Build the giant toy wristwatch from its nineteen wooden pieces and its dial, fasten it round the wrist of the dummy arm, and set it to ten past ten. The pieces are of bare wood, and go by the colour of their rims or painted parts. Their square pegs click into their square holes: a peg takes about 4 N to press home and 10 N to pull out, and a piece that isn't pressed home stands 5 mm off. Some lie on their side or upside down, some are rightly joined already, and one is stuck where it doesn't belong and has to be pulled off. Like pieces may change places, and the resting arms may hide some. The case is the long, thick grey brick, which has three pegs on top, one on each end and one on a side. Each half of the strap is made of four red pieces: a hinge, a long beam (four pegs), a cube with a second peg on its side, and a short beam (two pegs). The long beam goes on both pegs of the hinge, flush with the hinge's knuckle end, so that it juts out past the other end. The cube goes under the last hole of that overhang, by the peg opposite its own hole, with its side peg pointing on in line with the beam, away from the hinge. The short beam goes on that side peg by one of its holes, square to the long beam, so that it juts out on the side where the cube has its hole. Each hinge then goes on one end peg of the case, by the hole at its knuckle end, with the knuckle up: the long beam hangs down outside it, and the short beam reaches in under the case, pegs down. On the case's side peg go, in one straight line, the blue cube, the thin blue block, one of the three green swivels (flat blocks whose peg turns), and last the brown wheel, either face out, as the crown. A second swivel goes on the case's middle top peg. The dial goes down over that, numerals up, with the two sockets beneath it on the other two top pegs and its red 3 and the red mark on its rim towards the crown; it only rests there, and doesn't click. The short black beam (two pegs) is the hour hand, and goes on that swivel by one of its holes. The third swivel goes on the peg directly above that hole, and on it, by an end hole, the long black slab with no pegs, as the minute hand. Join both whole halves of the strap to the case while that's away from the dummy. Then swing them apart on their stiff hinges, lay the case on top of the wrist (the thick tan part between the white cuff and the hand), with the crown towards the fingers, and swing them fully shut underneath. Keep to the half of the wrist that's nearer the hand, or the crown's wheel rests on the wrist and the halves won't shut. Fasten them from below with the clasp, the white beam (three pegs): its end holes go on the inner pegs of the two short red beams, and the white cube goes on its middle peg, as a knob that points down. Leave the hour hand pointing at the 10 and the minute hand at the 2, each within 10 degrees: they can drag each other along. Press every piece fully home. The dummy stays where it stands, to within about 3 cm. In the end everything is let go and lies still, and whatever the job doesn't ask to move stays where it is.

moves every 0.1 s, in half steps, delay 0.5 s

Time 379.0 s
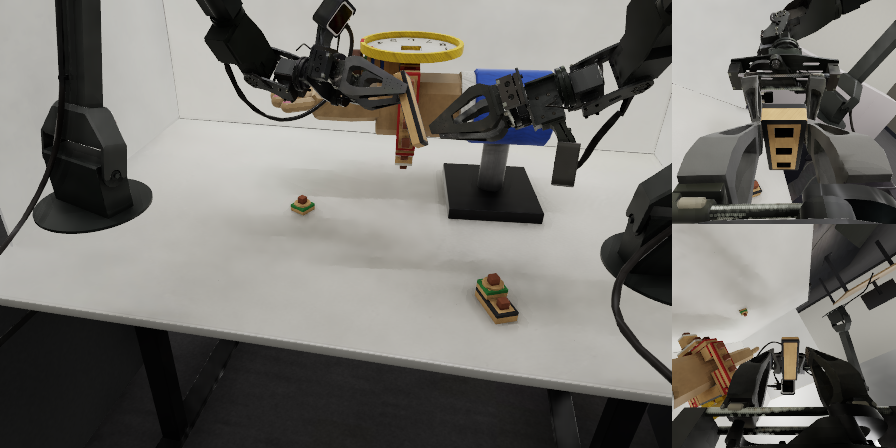C531 R535561410411543518461453421048 L524553418590503456537548580031

hold
R487502505
R477504507500498502500
R471502508
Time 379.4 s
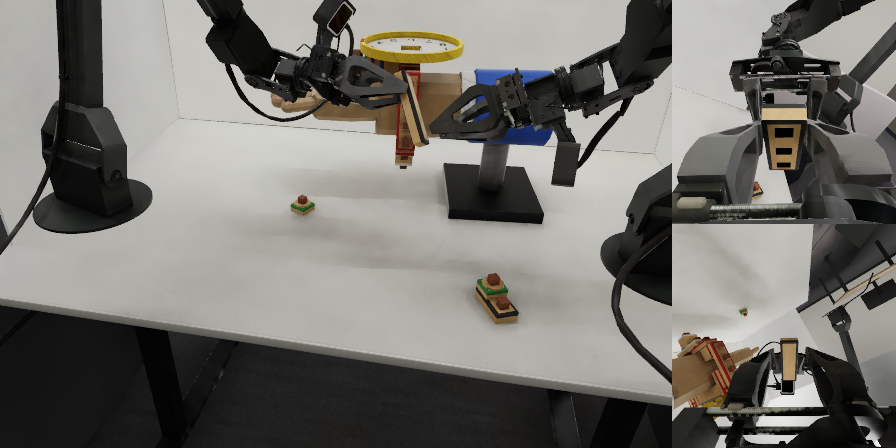C531 R535561410411543518461453421048 L524553419590503456538548580031

R479500508
R486500511
R488502511
R486502509
R486502511
R488502511
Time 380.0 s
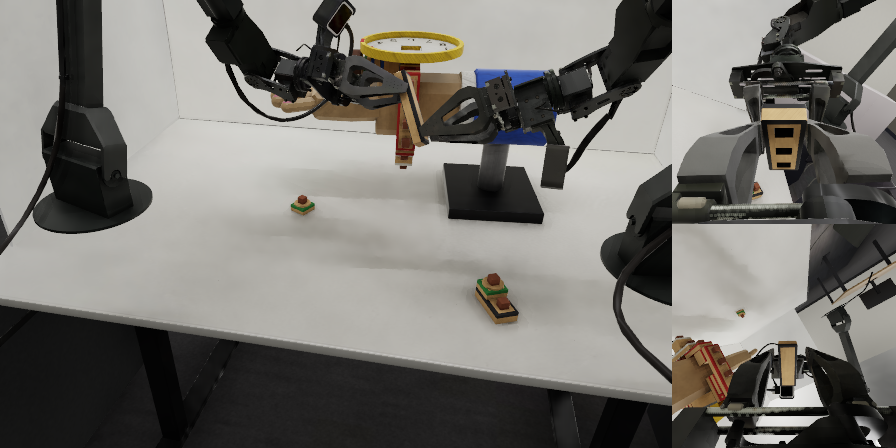C531 R531562410411542516463451421048 L524553419590503456538547580031

R488500511
R490500510
R492498510
R496496509
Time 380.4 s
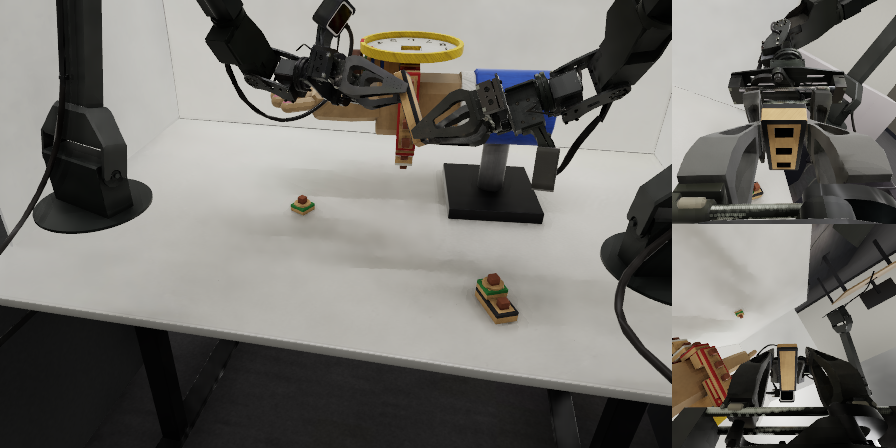C531 R529563410411542516462451421048 L524553419590503456537547580031

R498496509
R500494508
R500494508
R500496508
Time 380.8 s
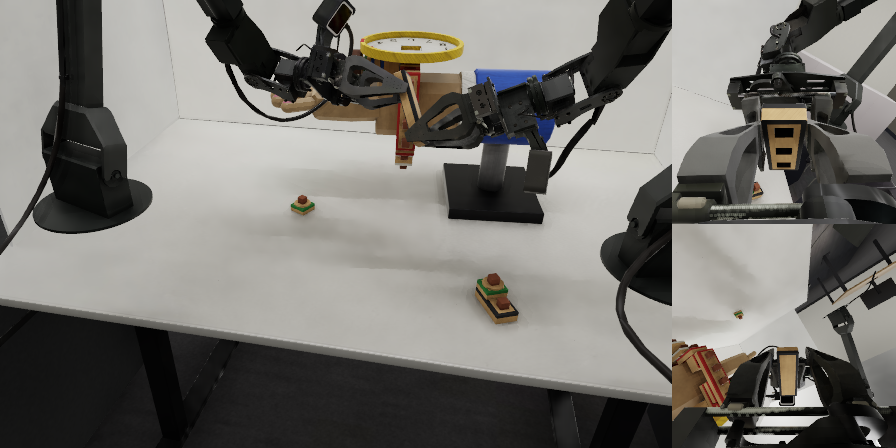C531 R528564411411542516462451421048 L524553419590503456537547580031

R500496508502500500460
R499496504502500500460
R498498502500500500465
R498498500500498500470
R500498500500500500470
R500498498500500500470
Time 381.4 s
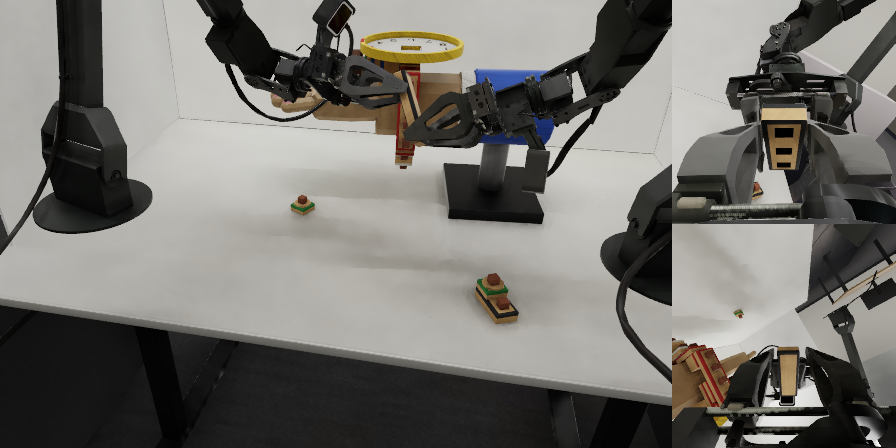C531 R528564412411542517462452421035 L524553419590503456537547580031

hold
hold
hold
hold
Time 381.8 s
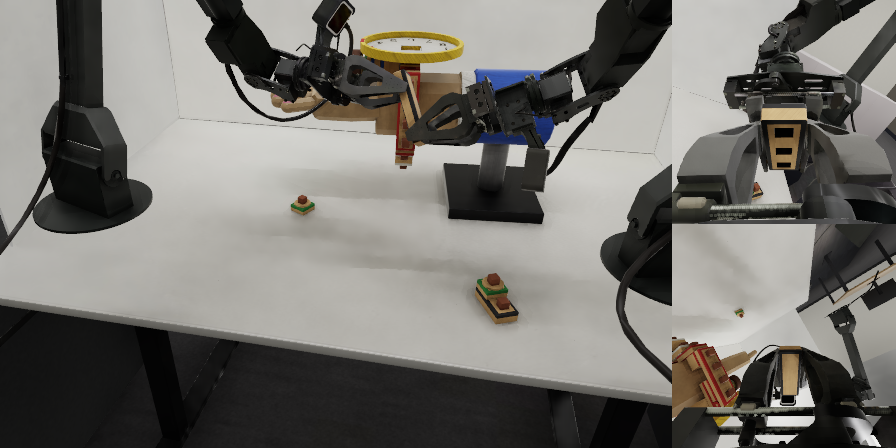C531 R528564412411542517462453421031 L524553419590502456538547580031

L500500500500500500522
L500502500498500500522
L500500500500500500519
L502498498
R502502502 L500498498
R502502502
R503502504
L487498505
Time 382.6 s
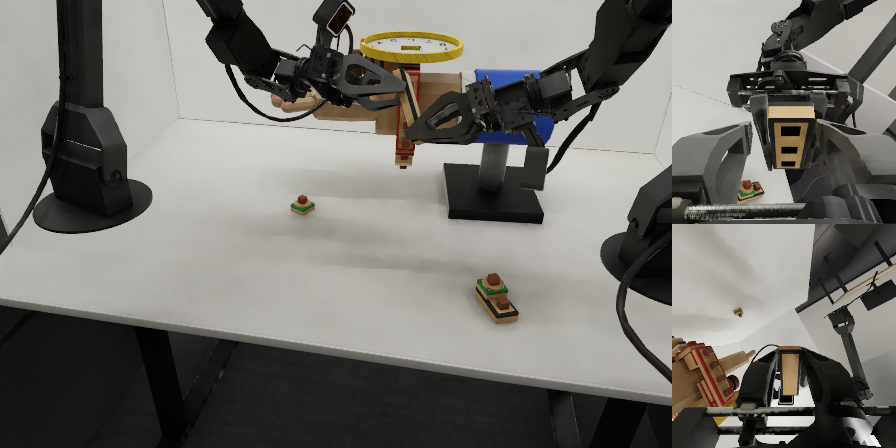C531 R527563411411542517463453420031 L524553419590503456537547580051

L472500514
L453500522501498506500
L441500529504496509500
L428500527508490519500
R502500502 L419502521512488526500
R527490494502498498490 L414506520515484532500
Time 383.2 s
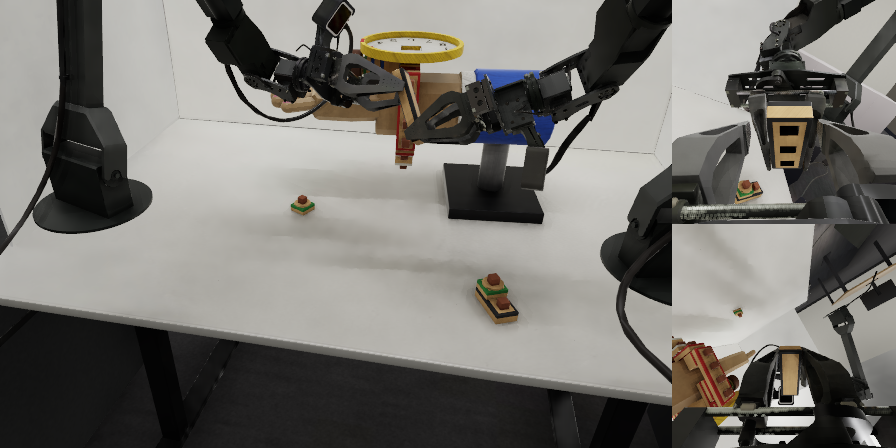C531 R527563411411542517463453420031 L523553419590503456538547579051

R552484487501496496490 L414510518516484536500
R563506481509484476490 L414510518516482538500
R562532475516468458490 L414512518514482540500
R549556470517458445490 L412512518516482540500
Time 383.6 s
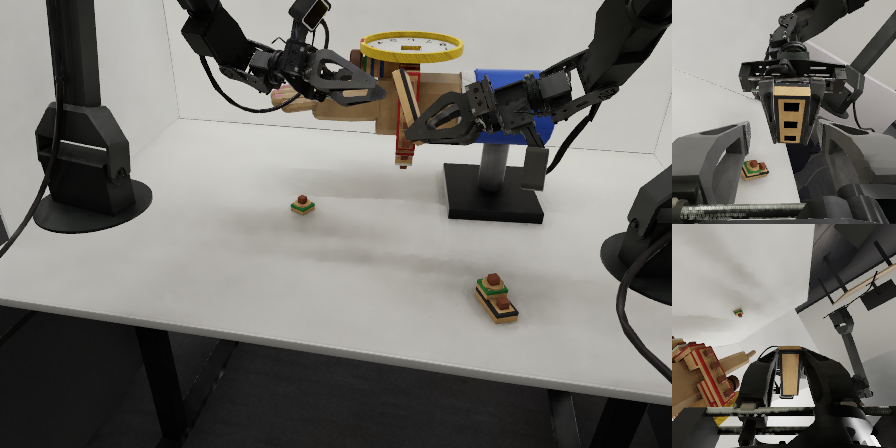C531 R527564412411542517463453420031 L512553424591513460530548582051

R543566473518456441490 L412512518516482540500
R542568475520456441490 L412514518516482540500
R536566474520452441490 L412514520514482540500
R538568474520452441490 L412514520514482540500
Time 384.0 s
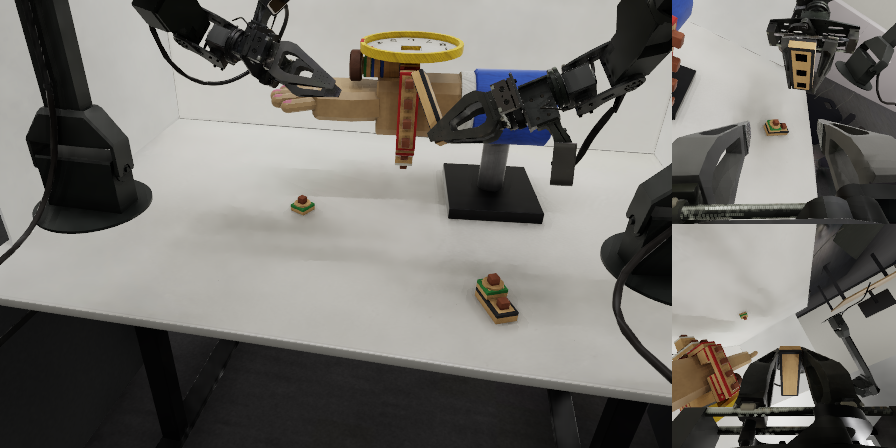C531 R536565408415552510465459416031 L497555428589536471511545589051

R538568476520454441490 L413512522514482540500
R538568478520454441490 L412508526516482540500
R538570474520454441490 L410506529518482539500
R538578468518452441490 L412506528518482537500
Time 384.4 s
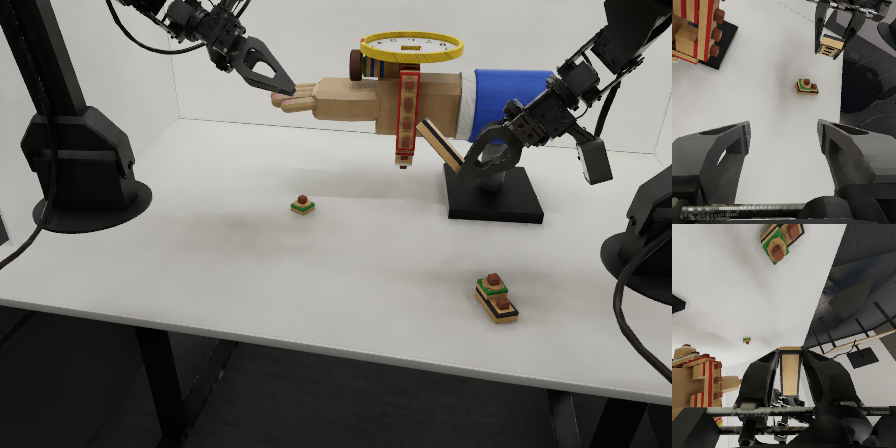C531 R544577403437578497478478405031 L482556431580558484492536593051

R539582470518450441490 L414506528516482538500
R530582477512462457490 L428506525513484532500
R519580484508472472490 L437504523512486526500
R514552491503486487490 L462502516508492517500
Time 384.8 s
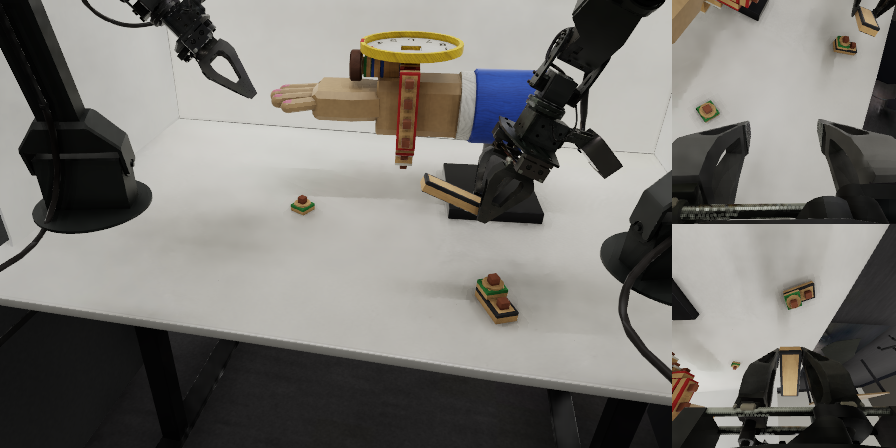C531 R550588400470595495498494400031 L467558434565576497476524594051

R509524492501490494490 L480500510504494507500
R505506493500494498490 L491498508
R504504491 L494498509
R504504491 L494498509
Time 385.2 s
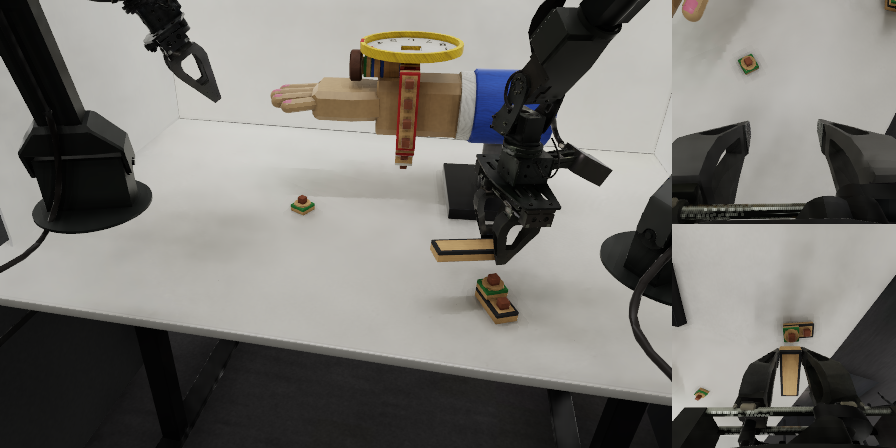C531 R555602396497600499517499402031 L455559437549587508465512593051

R504504491 L493498507
R502502491 L497500505
R501502496 L497502505
hold
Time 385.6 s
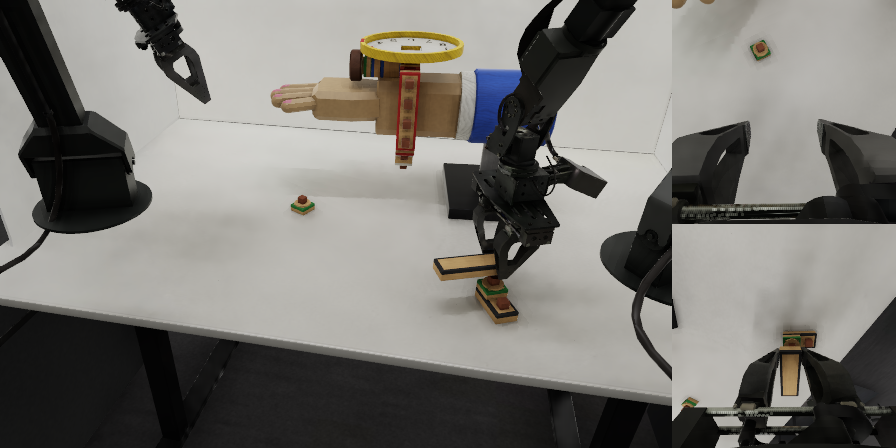C531 R555605396499600500520500402031 L453560438547588509463509593051

hold
hold
hold
hold
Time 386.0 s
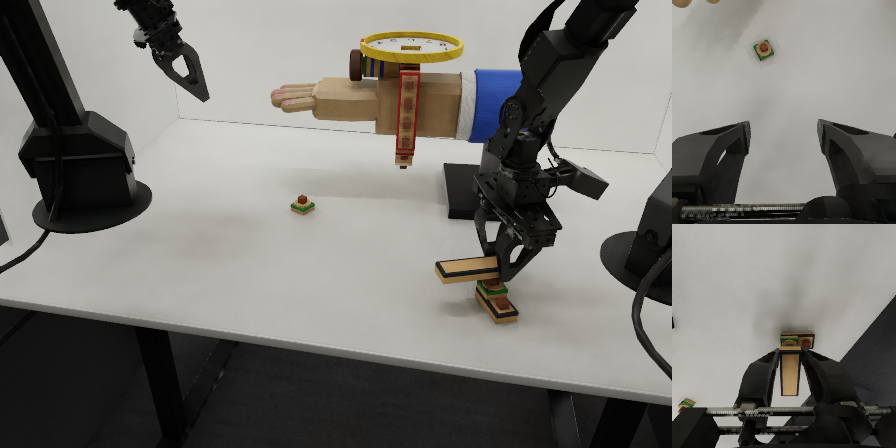C531 R556605395499600499521499402031 L452559439546588511462509592051

R502502498502498498490
R502504500503498495490
R500504502
R502506500
R502504500
R500504500
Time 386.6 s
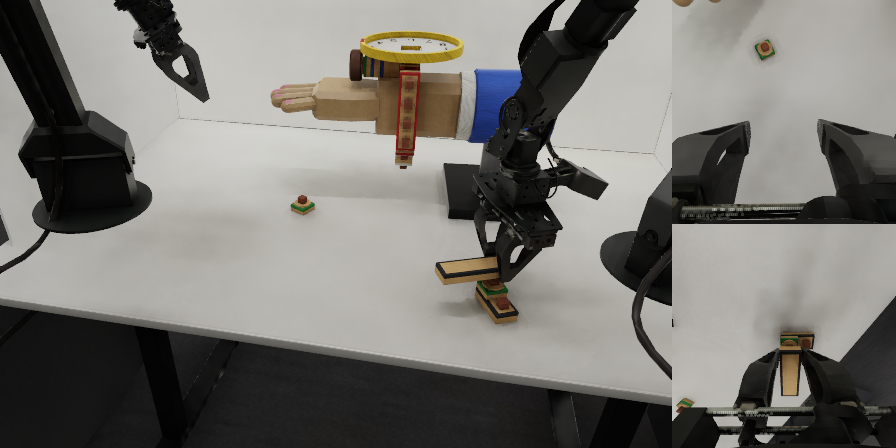C531 R556605395500600500522500402031 L452560439546588511462509592051

hold
R500502502
R500502500
R500502500
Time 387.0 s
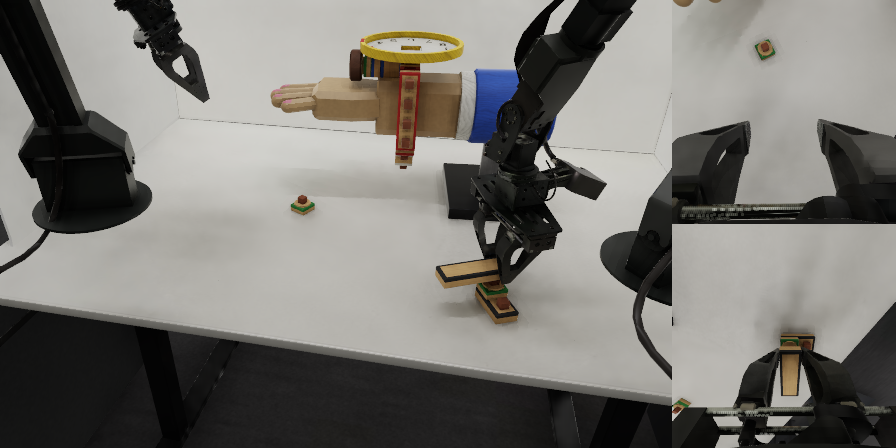C531 R556606395501600501523500403031 L452560439546588511462509592051

R500502500
R500502500
R500502502
hold
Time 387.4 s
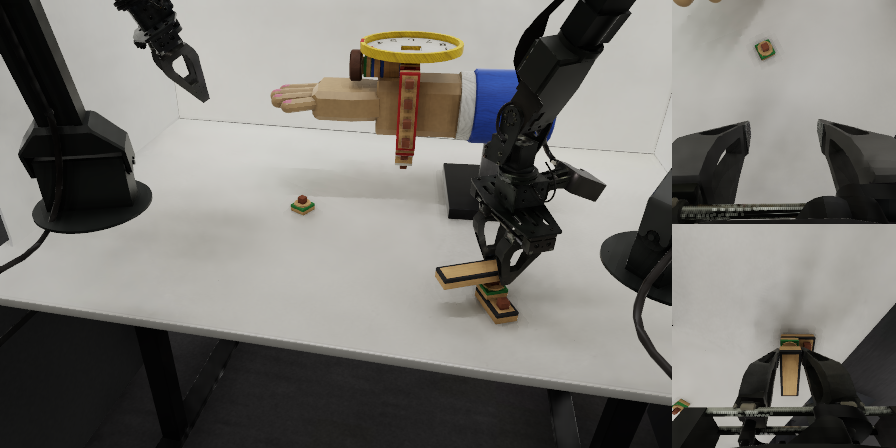C531 R556606395501600501523500403031 L452560439546588511462509592051

R500502500
R502502500
R502504500
hold
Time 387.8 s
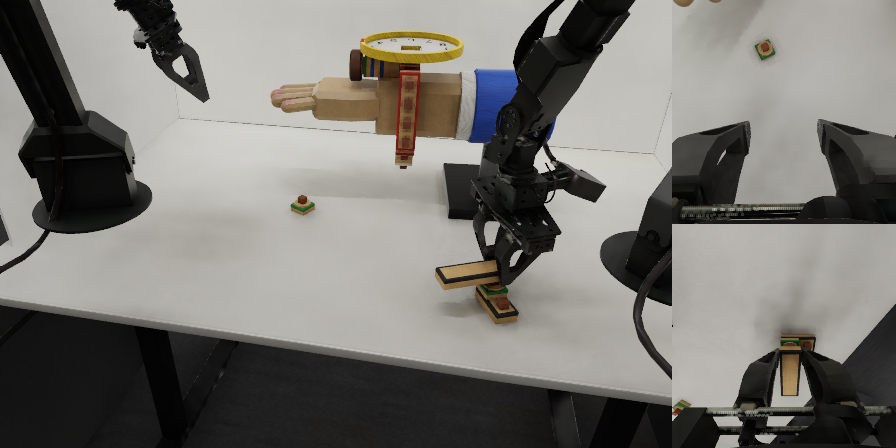C531 R556607395501600501523500403031 L452560439546588511462509592051

hold
hold
hold
hold
hold
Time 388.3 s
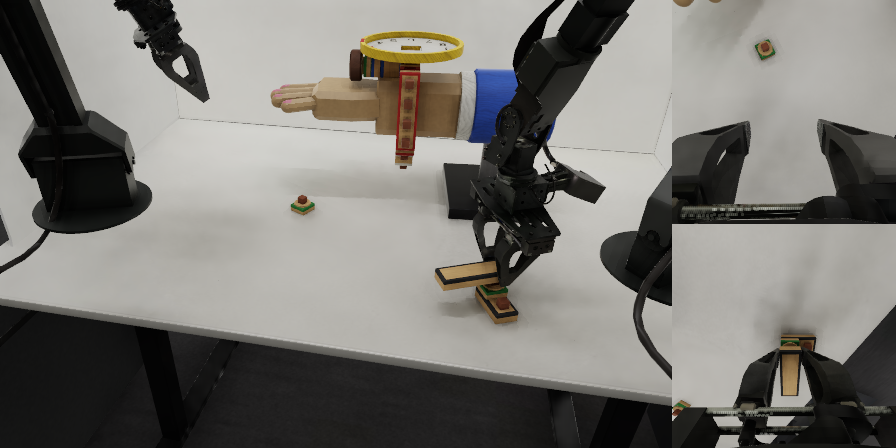C531 R556607395501600501523501403031 L452560439546588511462509592051

hold
R500504500
R500506498
R502508498
R502508500
R502506500
R500506498
R501508496
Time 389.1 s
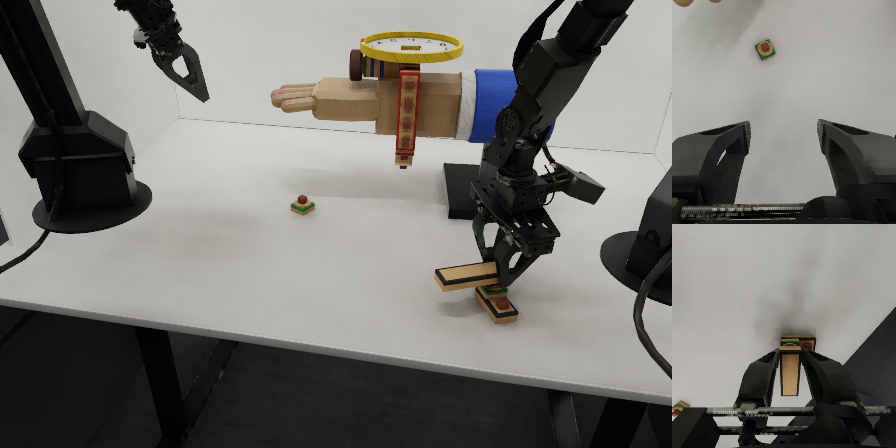C531 R556608395501600501523501403031 L452560439546588511462509592051

R503510493
R505508493498502498490
R506508491
R506508491
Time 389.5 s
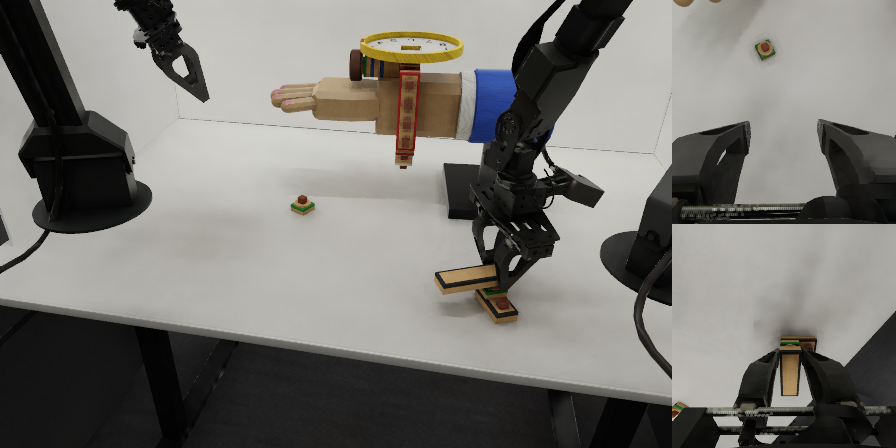C531 R556609395501600501523501403031 L452560439546588511462509592051

R506510491496500499490
R500500500500500500490
hold
hold
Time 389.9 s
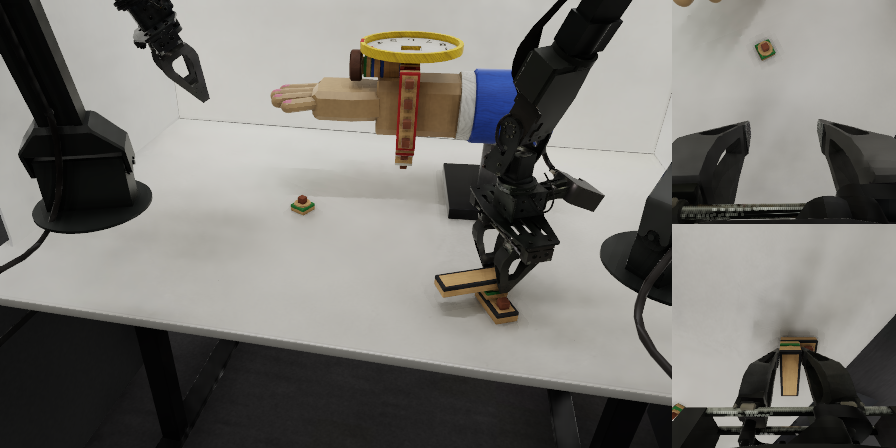C531 R556610395501600501522501403031 L452560439546588511462509592051

hold
R503502495
R505504493498500498490
R504506491
R505504493
R503504493498514498490
R505504493498530498490
R504504491498538498490
R504504491498540500490
R504504491498540500490
R504504489498540498490
R504504491498542498490
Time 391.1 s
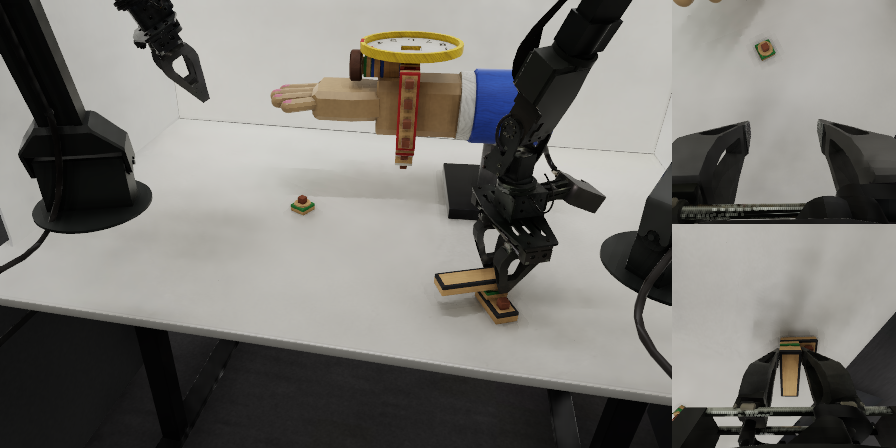C531 R556610395501600501514501401031 L452560439546588511462509592051

R504504491498540498490
R504504491498524500490
R504504491498510498490
R501502496
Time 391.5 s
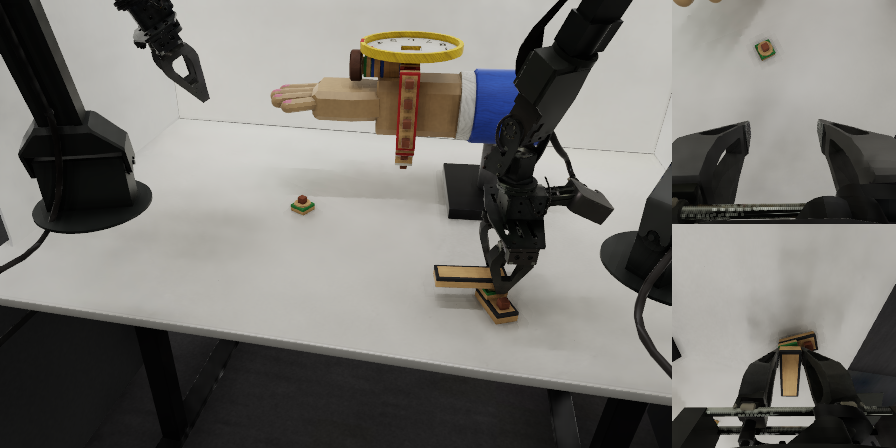C531 R556610395501600501488501401031 L452560439546588511462509592051

R500500498498502500490
hold
hold
hold
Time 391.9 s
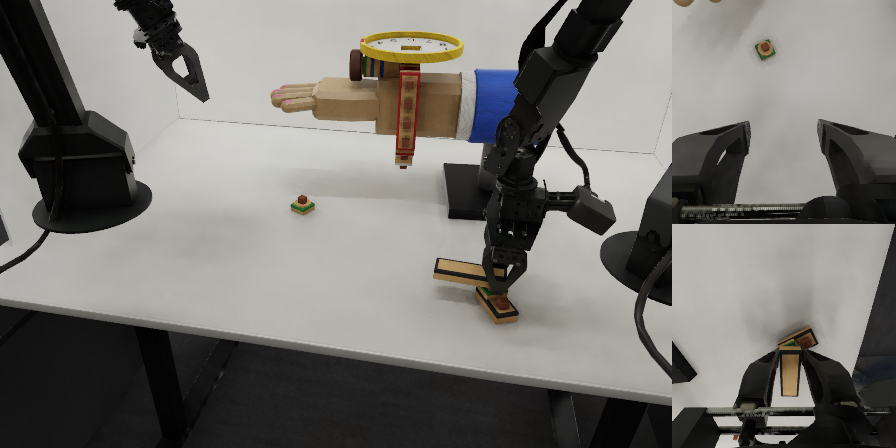C531 R556610395501600501471501404031 L452560439546588511462509592051

hold
R501502496
hold
R501502496
